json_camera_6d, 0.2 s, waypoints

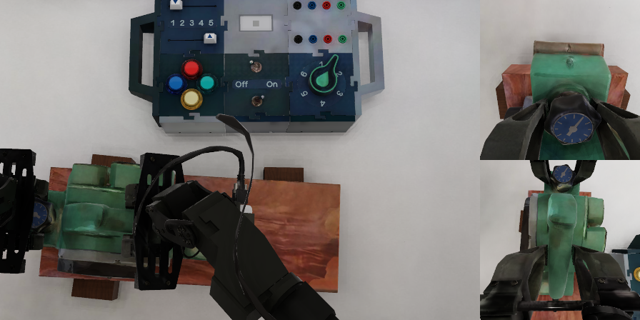R -137 78 708, -50 11 86, 4 -99 15, 31. L -276 77 764, 0 18 98, 7 -98 18, 38. Camera 907, 0 -17 -98
{"right": {"position": [-0.137, 0.078, 0.708], "rotation": [-0.866, -0.104, -0.490, 0.037, -0.989, 0.146], "gripper": 0.031}, "left": {"position": [-0.276, 0.077, 0.764], "rotation": [-0.998, -0.068, 0.010, 0.069, -0.982, 0.177], "gripper": 0.038}}

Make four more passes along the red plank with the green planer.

{"right": {"position": [-0.095, 0.067, 0.694], "rotation": [-0.847, -0.134, -0.514, 0.081, -0.989, 0.124], "gripper": 0.000}, "left": {"position": [-0.228, 0.074, 0.751], "rotation": [-0.997, -0.074, 0.026, 0.077, -0.987, 0.143], "gripper": 0.000}}
